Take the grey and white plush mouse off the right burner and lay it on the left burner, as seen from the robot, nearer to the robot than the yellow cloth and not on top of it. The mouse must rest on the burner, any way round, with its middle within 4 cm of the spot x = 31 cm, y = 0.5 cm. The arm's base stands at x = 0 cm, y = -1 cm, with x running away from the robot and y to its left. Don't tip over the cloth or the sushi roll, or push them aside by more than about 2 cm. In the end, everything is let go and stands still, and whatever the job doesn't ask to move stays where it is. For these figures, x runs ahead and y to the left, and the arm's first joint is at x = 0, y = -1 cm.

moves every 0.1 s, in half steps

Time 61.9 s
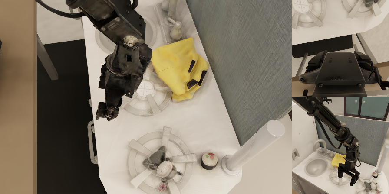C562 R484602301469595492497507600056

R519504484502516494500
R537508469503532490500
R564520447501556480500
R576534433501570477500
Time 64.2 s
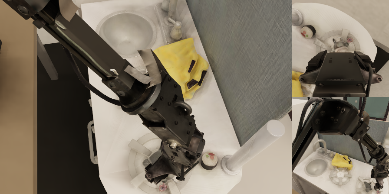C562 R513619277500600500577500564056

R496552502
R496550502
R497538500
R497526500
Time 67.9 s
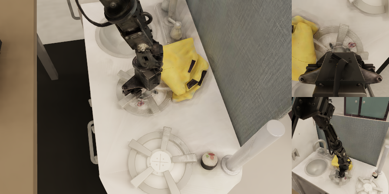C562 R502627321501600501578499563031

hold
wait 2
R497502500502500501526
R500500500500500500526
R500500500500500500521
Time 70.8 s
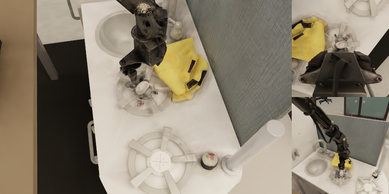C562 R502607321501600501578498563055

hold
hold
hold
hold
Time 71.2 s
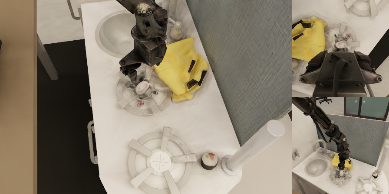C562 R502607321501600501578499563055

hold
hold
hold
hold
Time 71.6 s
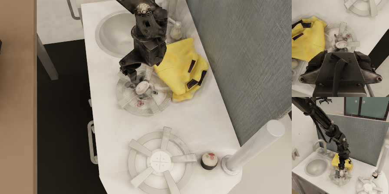C562 R502607321501600501578499563055

done
